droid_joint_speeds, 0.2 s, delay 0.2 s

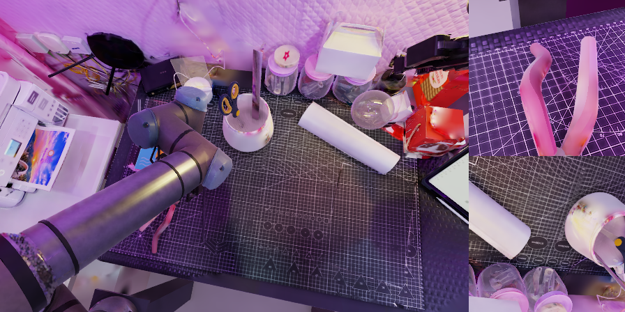R joints 77 -90 86 -99 -60 -22, 584 -216 431, 32 43 -84, -28 89 35, 46. L joints 60 -67 106 -89 -97 -7, 377 253 54, -61 21 -76, 33 95 0, 88. Camera 262 -8 820, 31 13 -94, 17 -98 -8

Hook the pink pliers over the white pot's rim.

[0.00, 0.00, 0.00, 0.00, 0.00, 0.00, 0.48, -0.01, 0.03, 0.09, -0.13, 0.00, -0.01, 0.34]
